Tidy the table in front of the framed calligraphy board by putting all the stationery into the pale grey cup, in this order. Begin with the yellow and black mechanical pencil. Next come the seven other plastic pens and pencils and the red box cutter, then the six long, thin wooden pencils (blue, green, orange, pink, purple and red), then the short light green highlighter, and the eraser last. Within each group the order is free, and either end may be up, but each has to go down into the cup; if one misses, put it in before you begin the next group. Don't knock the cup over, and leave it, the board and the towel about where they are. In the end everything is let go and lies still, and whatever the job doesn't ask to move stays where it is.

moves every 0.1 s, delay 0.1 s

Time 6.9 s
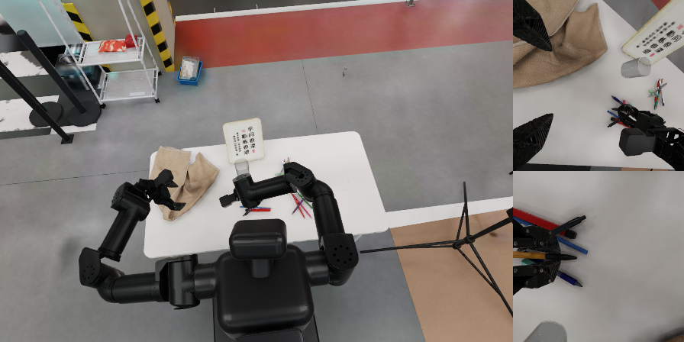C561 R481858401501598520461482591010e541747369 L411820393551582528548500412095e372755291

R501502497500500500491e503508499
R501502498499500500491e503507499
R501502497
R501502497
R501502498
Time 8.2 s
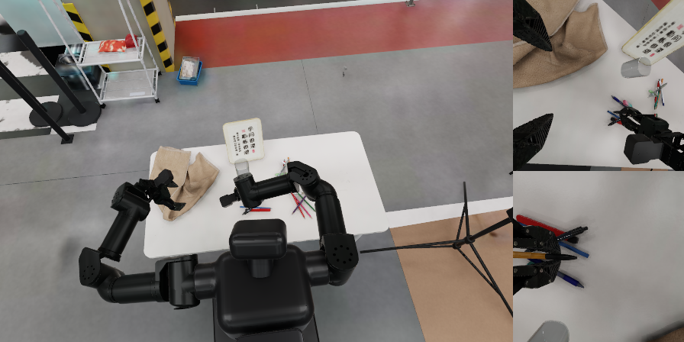C561 R482852399499598518462483591010e547747370 L411820393551582528548500412095e372755291

R497460510502509523491e564509498
R501463513500512526491
R500464515500511526491
R500465519500511525491
R501466520500511525491
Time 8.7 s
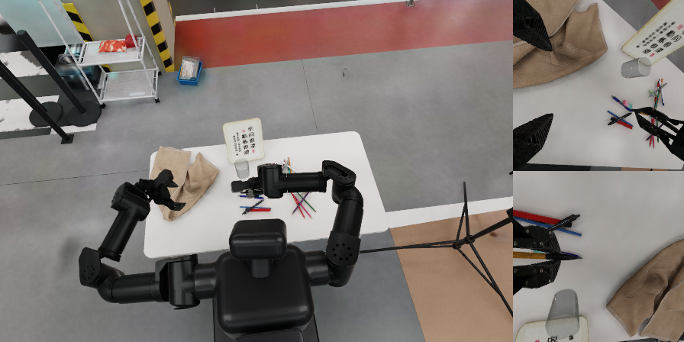C561 R479833404464590523487471595010e574749367 L411820393551582528548500412095e372755291

R501467523501511525491
R502469524501511525491
R502471524500511525491
R502472525500511525491e526521473
R502475529500512524491e518523475
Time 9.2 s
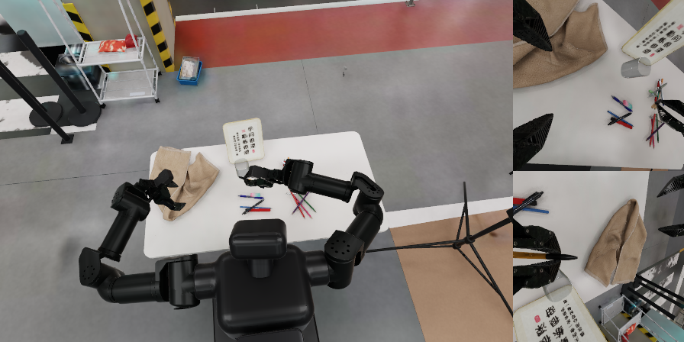C561 R477816415432566533517471594010e593757356 L411820393551582528548500412095e372755291

R502477530500512524491
R500480531500511525491
R499483533500511525491
R496492535499511524491
R493497535500511524491
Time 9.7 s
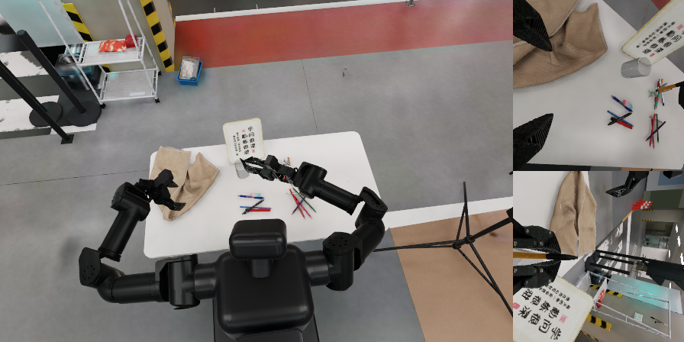C561 R476803430417530547545485588010e596769347 L411820393551582528548500412095e372755291

R492506530499510521491
R492513523499508517491
R493511515500505512491
R496510509499504507491
R499504506500502503491
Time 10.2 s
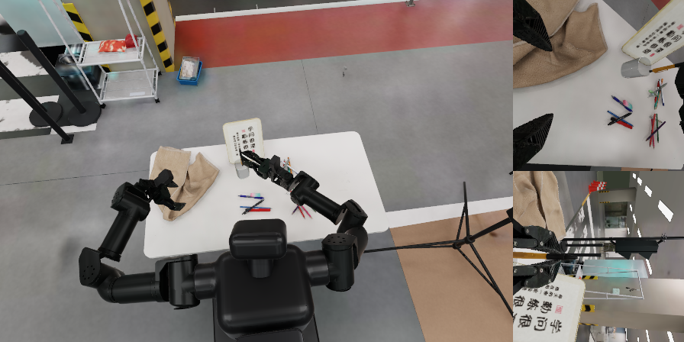C561 R472806442419504559559502581010e583782344 L411820393551582528548500412095e372755291

R500501503
R501499502
hold
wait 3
R501503502500500500506
R501507502
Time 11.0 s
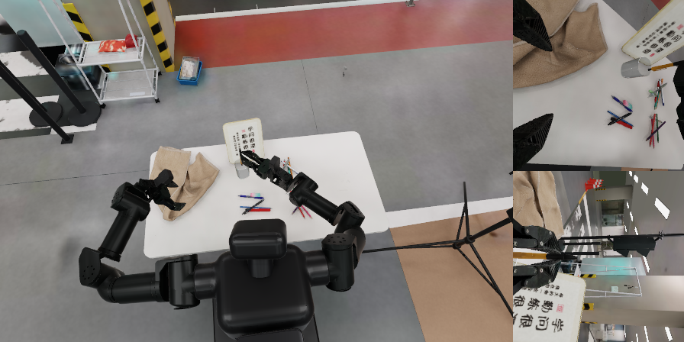C561 R472807443419503559559502581010e580783343 L411820393551582528548500412095e372755291

R501516500
R501524498499500499500
R502531496496500498500
R502530495495500498500
R501528496495500498500
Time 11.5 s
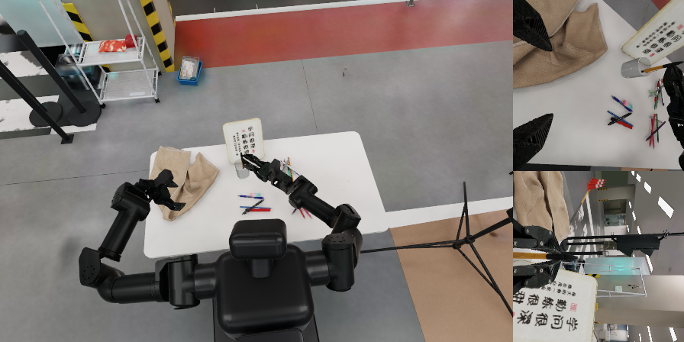C561 R473817442419506559559504580010e577785342 L411820393551582528548500412095e372755291

R500527497495500497500
R499525500495500497500
R498523502496500498500
R498519503497500499500
R498515502497500499500
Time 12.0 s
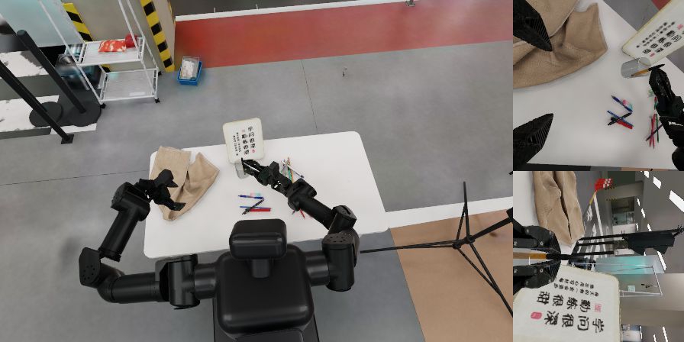C561 R473828442420513558559507580010e574786342 L411820393551582528548500412095e372755291

R498510502
R498506501
R499503500
hold
hold
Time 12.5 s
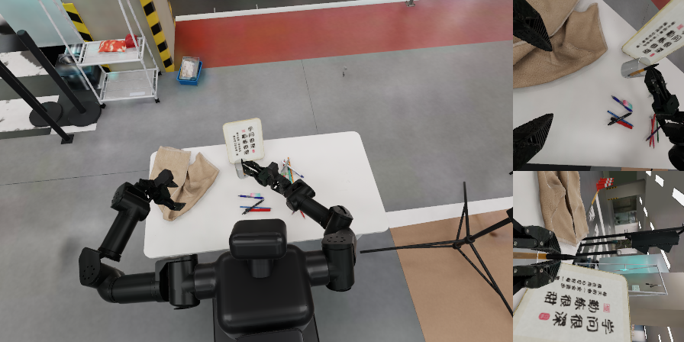C561 R472832443420515558560508580010e571787343 L411820393551582528548500412095e372755291

hold
R500500499500500499522
R500499499500500499522
R504495497500500500518
R509492495500500500507
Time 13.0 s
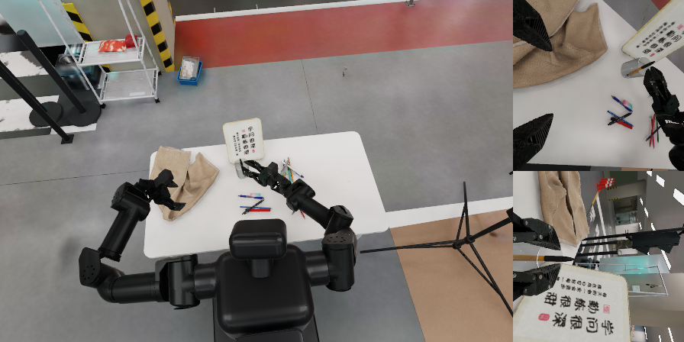C561 R472831442420515558559508580029e575786342 L411820393551582528548500412095e372755291

R519485487499499498500
R526478481500499497500
R523480475502493487500
R514489470503488478500
R508486471505486476500
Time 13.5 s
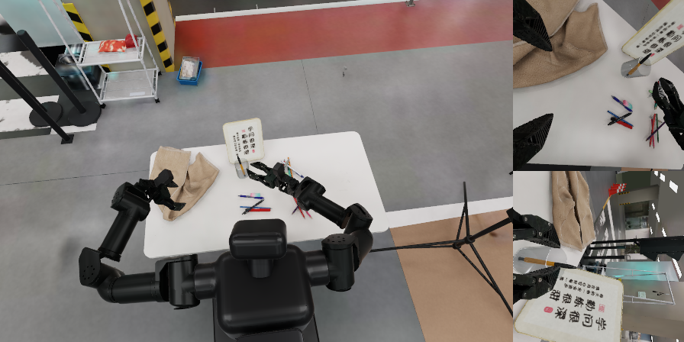C561 R481825433419526552554500584031e589780341 L411820393551582528548500412095e372755291

R504489469504485476500
R502492467504485475500
R501492468505485475500
R499494467504485476500e499479516
R498495467504485476500e492481519
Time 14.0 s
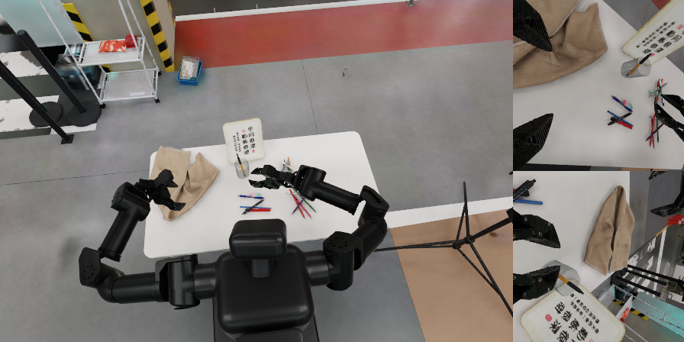C561 R484824416429562533522475594031e597763350 L411820393551582528548500412095e372755291

R495495466504485477500
R495496467505485476500
R495499467505485476500
R494500466504484476500
R495504467504484475500
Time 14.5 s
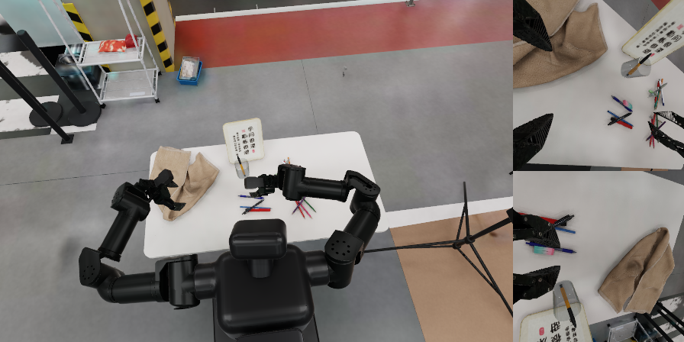C561 R483824401452585523488468594031e588754360 L411820393551582528548500412095e372755291

R495506469505484475500
R495511470504484475500
R496516473504485476500
R498518485504487479500
R498519491504489481500
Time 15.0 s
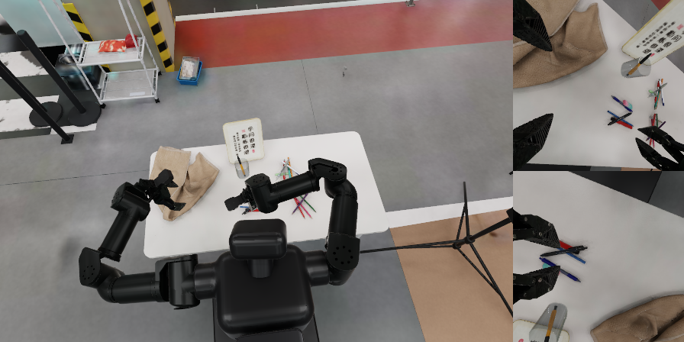C561 R482830386487597519452477585031e562741371 L411820393551582528548500412095e372755291

R500514499503493487500
R500509500502495492500
R501504503502498497500
hold
hold
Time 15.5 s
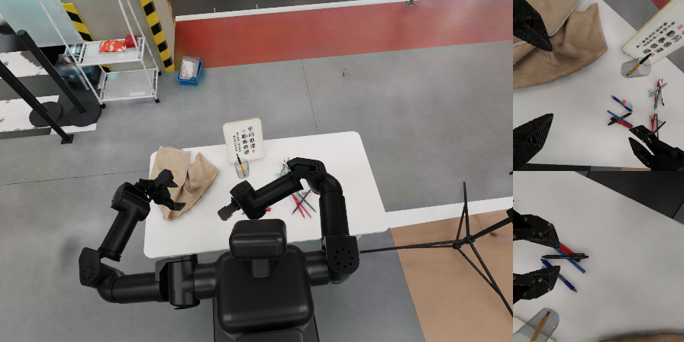C561 R481835385501598522441483579031e547737372 L411820393551582528548500412095e372755291

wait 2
R501506500500500499491
R500512501500500499491
R497526502500499500492
R495536503
R497539502
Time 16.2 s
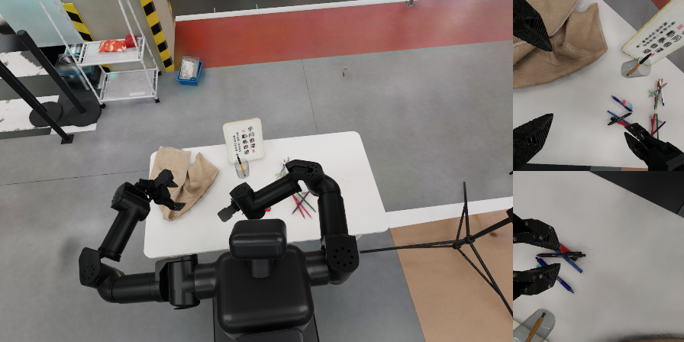C561 R480844387500597523440482578022e546741371 L411820393551582528548500412095e372755291

R496535502
R497525501
R498518500
R498510501e499514496
R499507501e500513496
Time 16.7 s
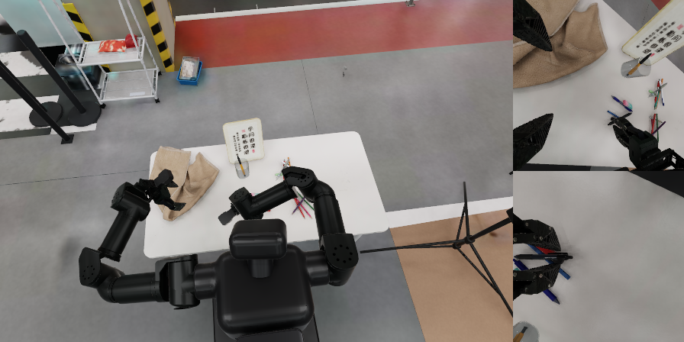C561 R478855387501597523440482578022e543749369 L411820393551582528548500412095e372755291

R501504498
hold
hold
hold
R500500500500500499478
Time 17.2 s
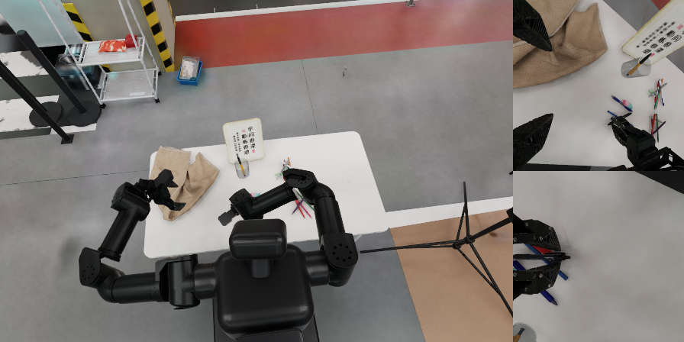C561 R478857387501597523440482578022e544751368 L411820393551582528548500412095e372755291

R500500500500500499478
R500500501500500500486
R501500501500500500492
R500500501500500500492
R499500500500500500492e501505499
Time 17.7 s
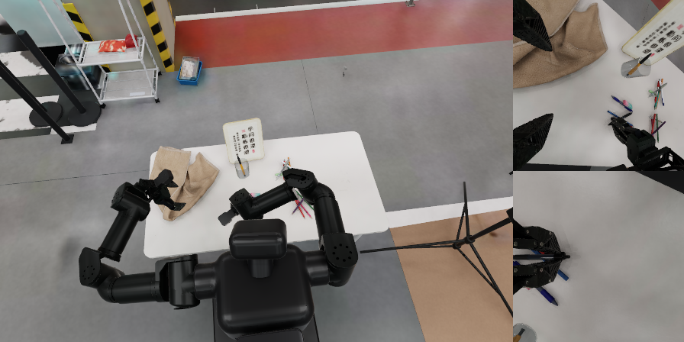C561 R479857387501597522440483578009e543752368 L411820393551582528548500412095e372755291

Re501505499
R501501498
hold
hold
hold
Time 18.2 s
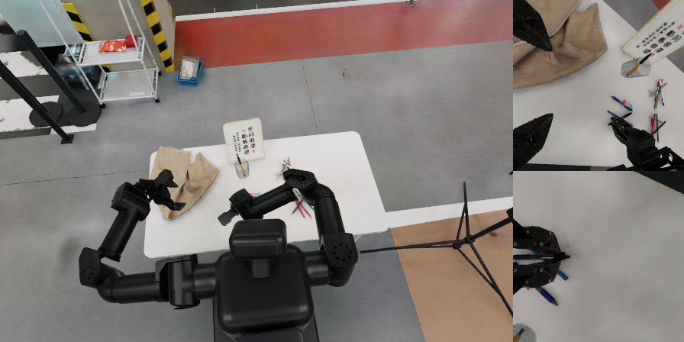C561 R478857387501597522440483578009e544752368 L411820393551582528548500412095e372755291

R500494500
R500488499
R500474501500501502492
R500464501499502504492
R499458508498507513492
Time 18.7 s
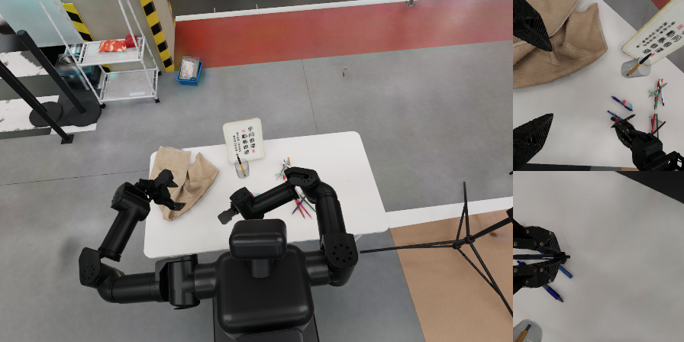C561 R479848387499598521441482579009e550750369 L411820393551582528548500412095e372755291

R498458513496511520492e554504500
R501460520495513522492
R500463522494513522492
R501464527494513522492
R501466530495513522492
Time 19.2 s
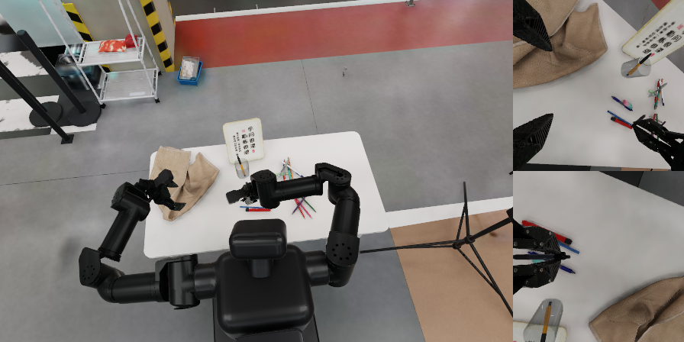C561 R478828396467593516467473590009e572751367 L411820393551582528548500412095e372755291

R501467531495513521492
R501469531495513521492
R501470535495513522492
R502472536495513522492
R502474538495514521492
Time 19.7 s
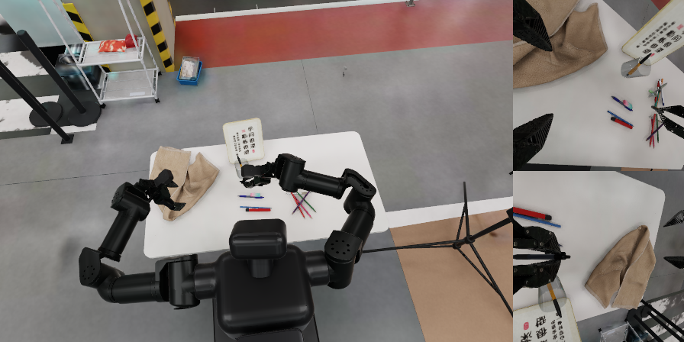C561 R476813409440578518495474596009e586757360 L411820393551582528548500412095e372755291

R501476538494514521492
R500479540494513521492
R500482541495513521492
R496488542495513521492e488527489
R493494541494512521492e480529491
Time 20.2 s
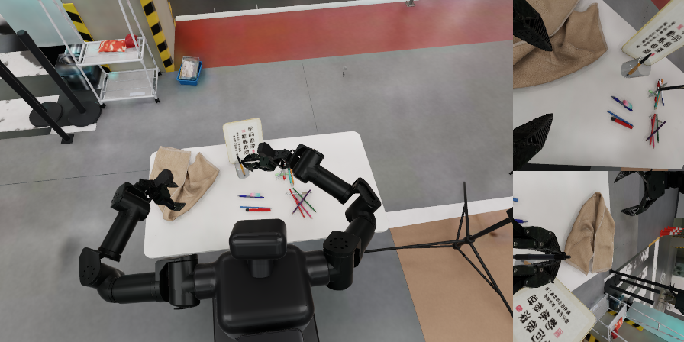C561 R475801429420553528524487596009e589766354 L411820393551582528548500412095e372755291

R491503534494511519492
R491510528495509516492
R493511517496506510492
R496510509497504506492
R498503505499502503492
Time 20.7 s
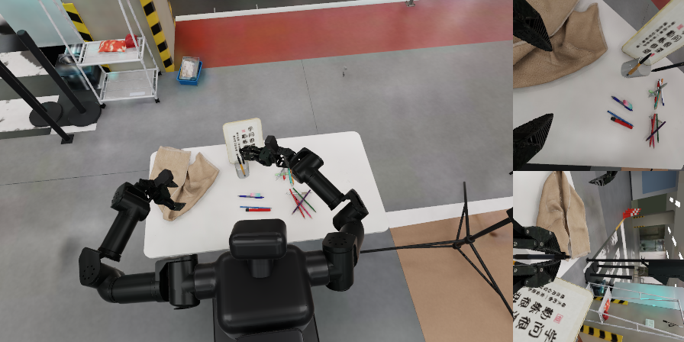C561 R472802443413533537540503592009e580776351 L411820393551582528548500412095e372755291

R500503502
hold
hold
R500504501501500501506
R500508500
R501520497
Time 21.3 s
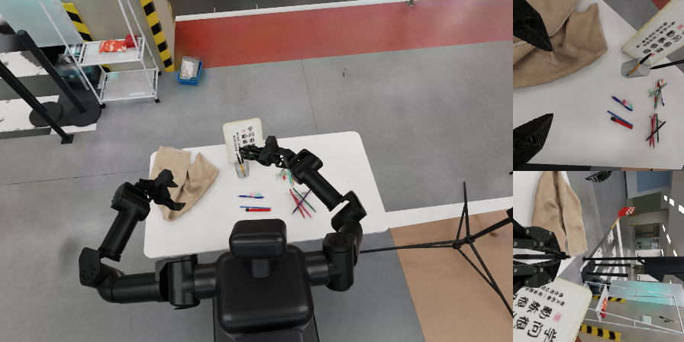C561 R471804444413530538541503591009e579778350 L411820393551582528548500412095e372755291

R501526496
R502532495497500499500
R502533495495500498500
R501531496495500497500
R500529497495500497500
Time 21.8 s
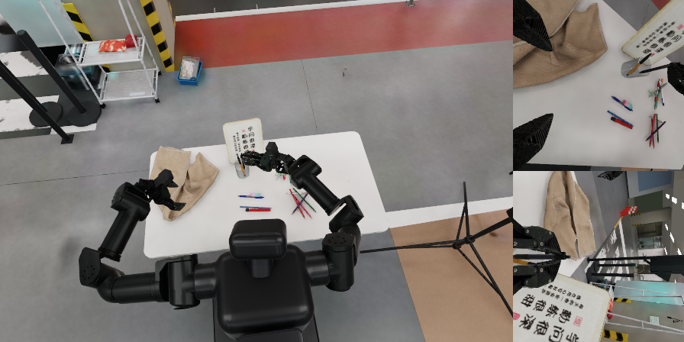C561 R472816443413533537542506591009e577780348 L411820393551582528548500412095e372755291

R498526499496500498500
R498524502496500498500
R497519503497499498500
R497515503498499498500
R498510502
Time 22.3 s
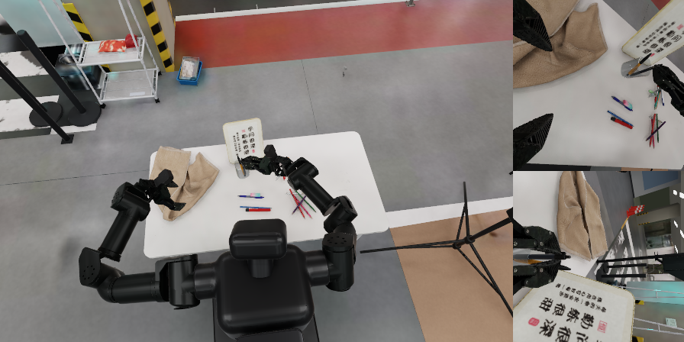C561 R472828443415539535542511590009e572781350 L411820393551582528548500412095e372755291

R499507501499500499500
R500504500
hold
hold
hold
R500501499500500500523
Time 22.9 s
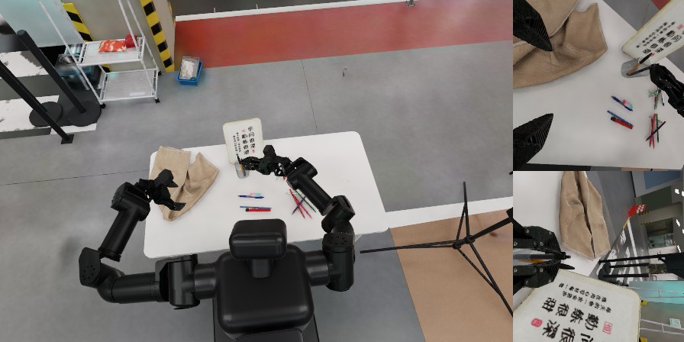C561 R471830444415540534542512590009e570781350 L411820393551582528548500412095e372755291

R500500499500500500523
R504496498500500500519
R508492497500500500508
R519483494
R526476491
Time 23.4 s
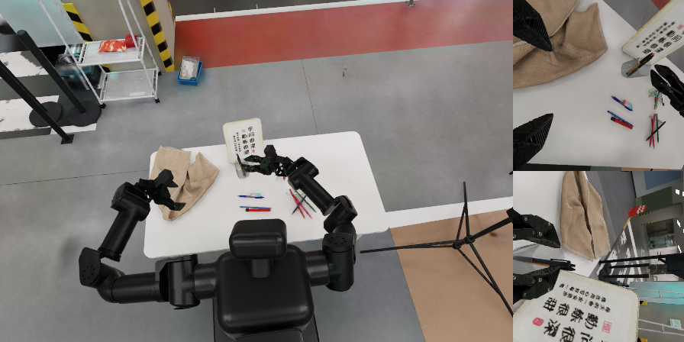C561 R473828442415540534542512590031e573780350 L411820393551582528548500412095e372755291

R523479483500497490500
R515486474499494480500
R500488469500491478500
R494494468500491477500
R490501466500491477500
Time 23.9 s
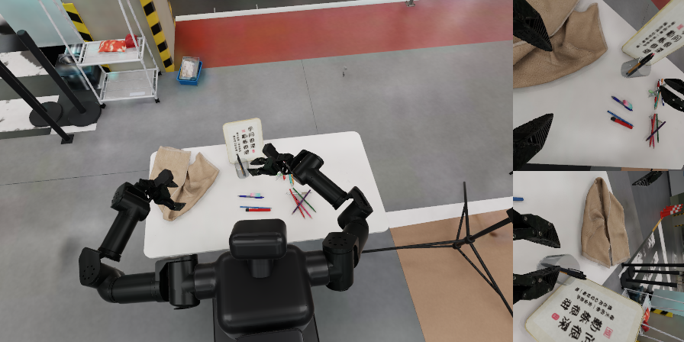C561 R481823430427563526537504593032e583772352 L411820393551582528548500412095e372755291

R486501467500491478500
R485506468499491477500
R484508469500491477500
R484512472500491477500
R487518474499491477500
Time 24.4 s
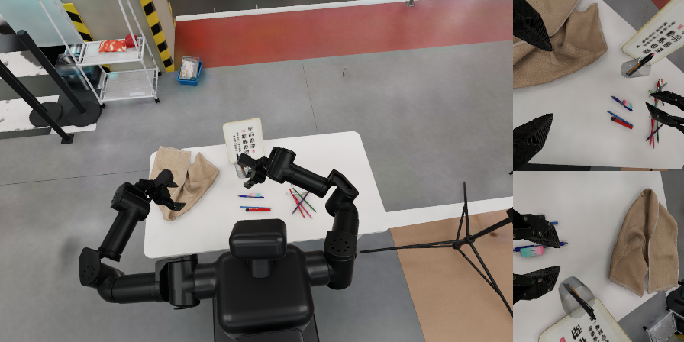C561 R476829413460591515521493598032e567762363 L411820393551582528548500412095e372755291

R490520482499492480500
R494520490499493483500
R498515496499496488500
R499510500500498492500
R501505501500499496500
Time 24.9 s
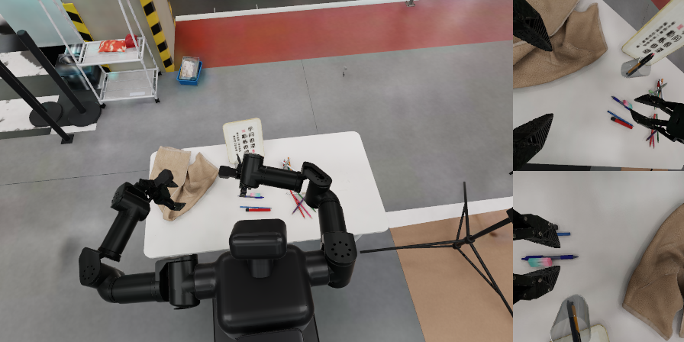C561 R474837407484598510509492599032e549755368 L411820393551582528548500412095e372755291

Re498493502
Re501494502
R501499503
hold
hold
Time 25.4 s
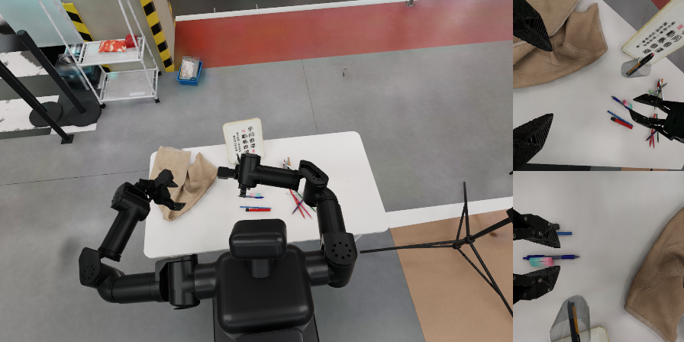C561 R474838407485598510509492599032e547753368 L411820393551582528548500412095e372755291

hold
hold
R500506500500500501489
R500512501501500501489
R501526502500500500492
R500536502500499500500
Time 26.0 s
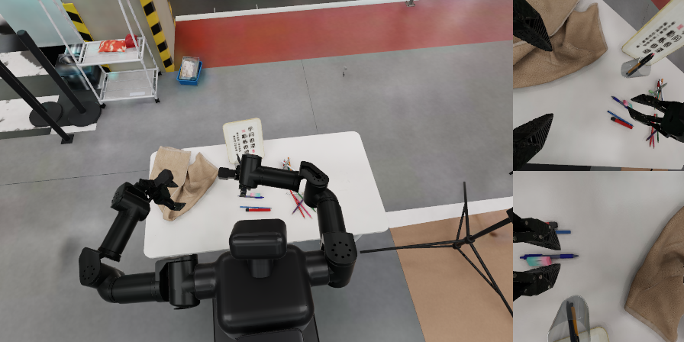C561 R473841408484598511509491599023e547755368 L411820393551582528548500412095e372755291

R501539500
R501536499
R501526500
R500518500
R499510500
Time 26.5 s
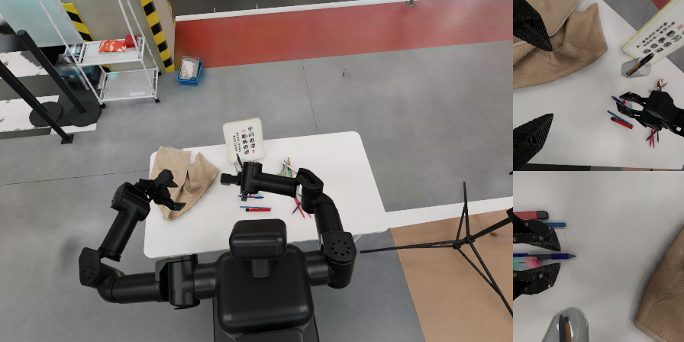C561 R474856409484598510508491599022e545761365 L411820393551582528548500412095e372755291

R499507499
R499503500
hold
R500502499
R500502499
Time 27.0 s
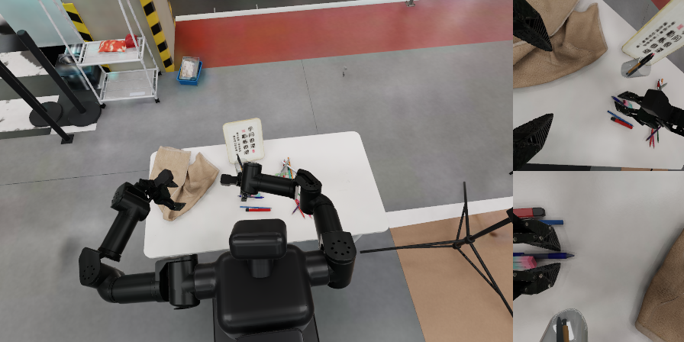C561 R473858409483598510508491599022e544762364 L411820393551582528548500412095e372755291

R501502499
R501502499
R501501498
R501501498
R501502499500500500478
R500502499500500500478
R501502499500500500485
R502503499500500500492
R502503499500500500492
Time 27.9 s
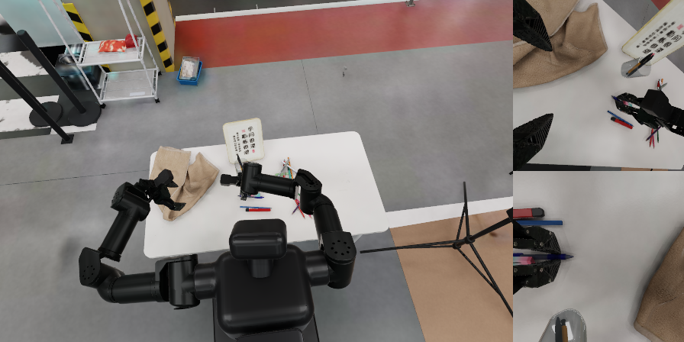C561 R473858409483598510508491599009e544762364 L411820393551582528548500412095e372755291

R502503499500500499492
R502503499
R502503499
R502503499
R502503499
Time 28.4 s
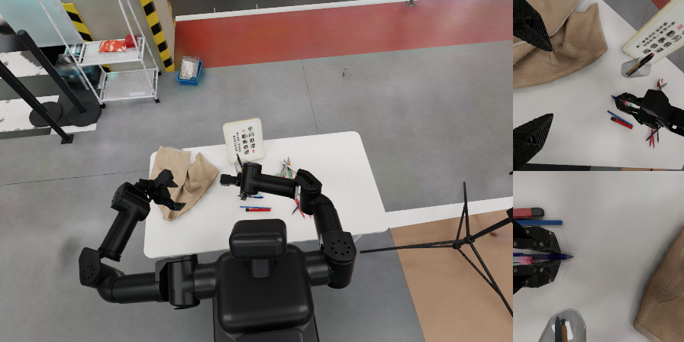C561 R473858409483598511508491599009e544762364 L411820393551582528548500412095e372755291

R502503499
R503503499
R499500499500500502492
R495497499500500505492
R486489500500500510492
R477481500500500515492
R475477502501500517492
R475477502502500518492
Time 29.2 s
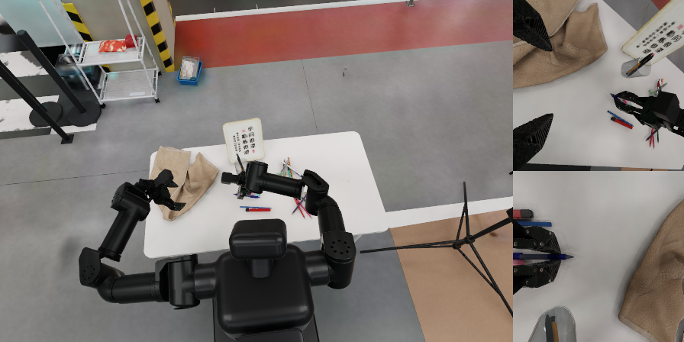C561 R466853410468594511509491599009e551764364 L411820393551582528548500412095e372755291

R477473503504503518492
R481469503505507518492
R490462505507511519492
R498458508509513519492
R506458512509514519492
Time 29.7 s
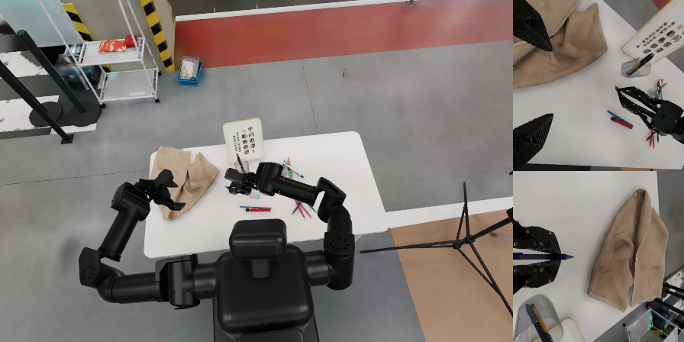C561 R458838413442577526524485596009e565772358 L411820393551582528548500412095e372755291

R510459512509514519492
R515461515510515519492
R516463515510515518492
R518466516509515518492
R519466518509514518492
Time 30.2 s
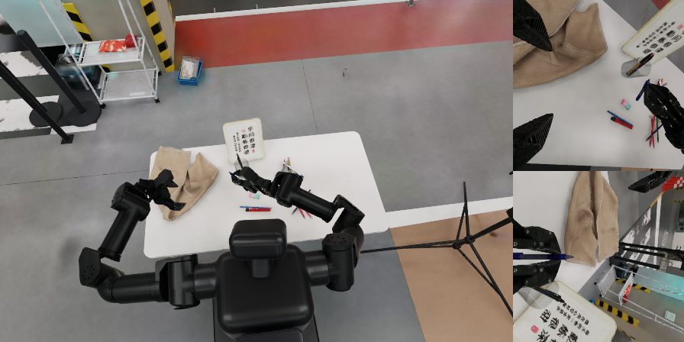C561 R464815422432545558557482581009e580783343 L411820393551582528548500412095e372755291

R520469521509514518492
R520470524510515518492e500519471
R518478529510515518492e488521474
R514485533509515518492
R506500531507513515492
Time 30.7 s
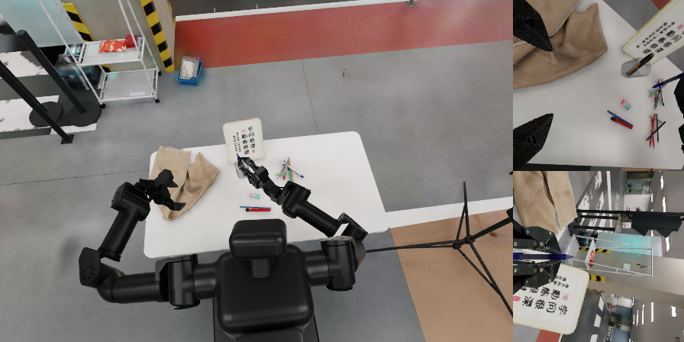C561 R472801434439513578578490562009e581791331 L411820393551582528548500412095e372755291

R499509527506511513492
R496512518503508509492
R495510510501505505492
R498502505501502503492
R500500503
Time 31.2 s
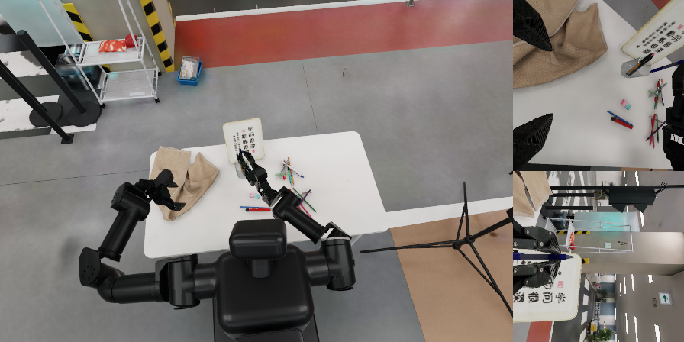C561 R472804443450497587587499550009e568796328 L411820393551582528548500412095e372755291

R500498502
R500498501
R500497501
R500497501
R500498501
R499498501
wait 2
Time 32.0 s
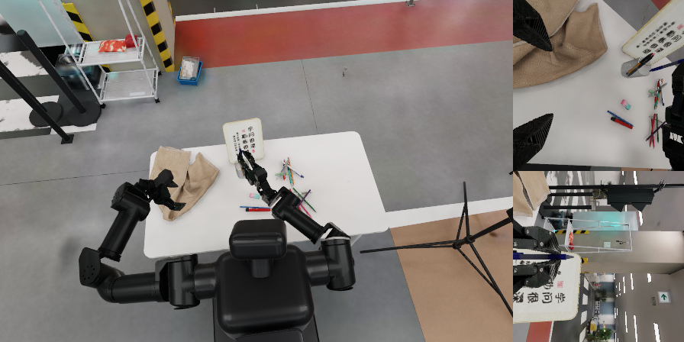C561 R472804444450497587587500550009e567797328 L411820393551582528548500412095e372755291

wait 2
R500504500501500500506
R499507500503500501500
R499518498
R499527496
R501532494498500499500
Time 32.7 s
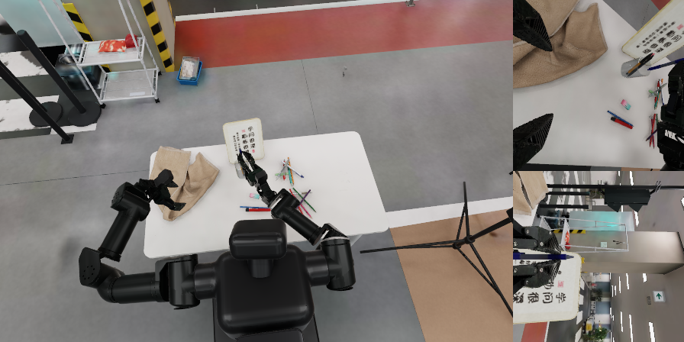C561 R472808444450493587587499550009e564797328 L411820393551582528548500412095e372755291

R502532494497500498500e499499502
R501530494497500498500e500498504
R501527497497500498500
R500525499497500498500
R498523501
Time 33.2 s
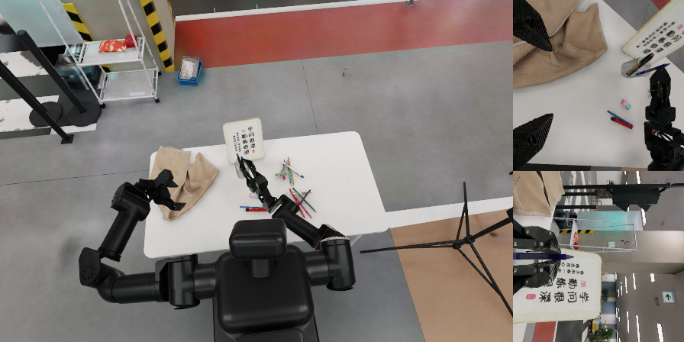C561 R473822442451498587587499549009e562797328 L411820393551582528548500412095e372755291

R498519501498500499500
R498518501
R498511501498500499500e498497507
R499508500e502496508
hold
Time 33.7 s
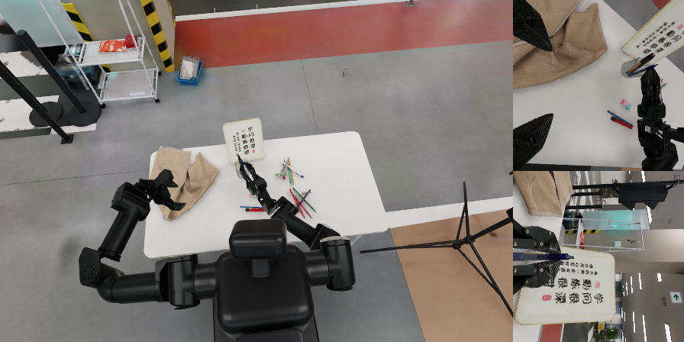C561 R472830443451502587587500549009e559797330 L411820393551582528548500412095e372755291

hold
hold
hold
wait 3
R500500500500500500523
R500500500500500500523
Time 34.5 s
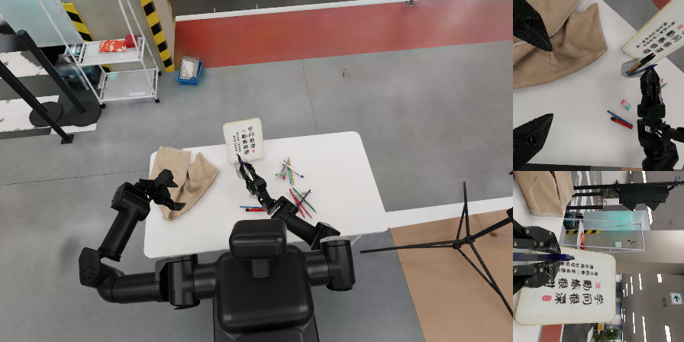C561 R472830442450502587587500550011e560796331 L411820393551582528548500412095e372755291

R503496496500500500519
R505493492500500500508
R510484481
R514478472499500500500e543498489
R524479479490506502500e545494489
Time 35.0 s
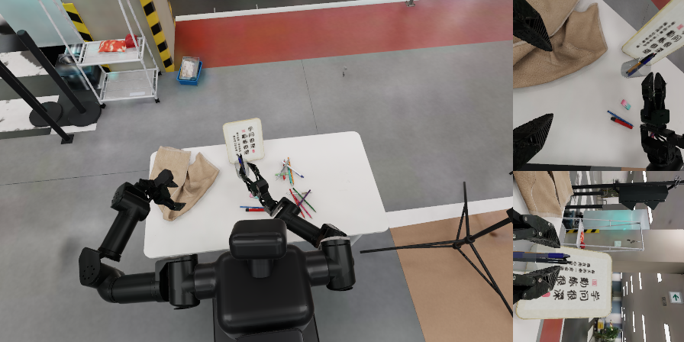C561 R477825437452503588588500548031e569796328 L411820393551582528548500412095e372755291

R531485490482510502500
R534483500480512503500
R537486507480513504500
R537488511480513504500
R538490513480513503500
